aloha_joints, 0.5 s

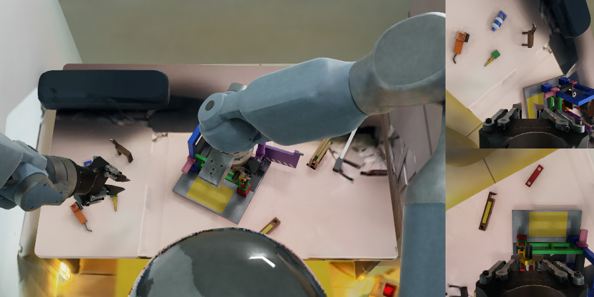R joints 47 77 -109 94 19 -15 -44, 459 -79 137, 12 -9 -99, 58 82 -1, 20. L joints -66 -72 149 -108 150 14 13, 447 155 174, 25 -44 -86, 64 -59 49, 20. Camera 5 8 1215, 43 -5 -90, -11 -99 0
[-1.147, -1.250, 2.607, -1.886, 2.621, 0.247, 0.230, 0.20, 0.824, 1.347, -1.901, 1.646, 0.327, -0.270, -0.776, 0.19]

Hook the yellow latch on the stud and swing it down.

[-1.147, -1.250, 2.607, -1.886, 2.621, 0.247, 0.230, 0.21, 0.770, 1.323, -1.864, 1.632, 0.267, -0.289, -0.800, 0.00]
